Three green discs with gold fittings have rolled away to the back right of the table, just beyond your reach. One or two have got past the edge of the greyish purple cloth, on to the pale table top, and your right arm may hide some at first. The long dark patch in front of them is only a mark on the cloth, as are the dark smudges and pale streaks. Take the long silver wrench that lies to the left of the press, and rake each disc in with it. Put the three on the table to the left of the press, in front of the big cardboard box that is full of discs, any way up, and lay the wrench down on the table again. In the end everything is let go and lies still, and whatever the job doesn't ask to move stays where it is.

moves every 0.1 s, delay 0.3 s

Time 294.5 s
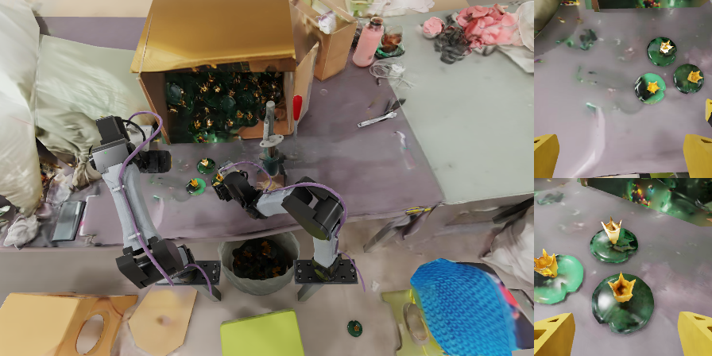C560 R464731376450550571581497559062 L415683364498586551600500503075

done
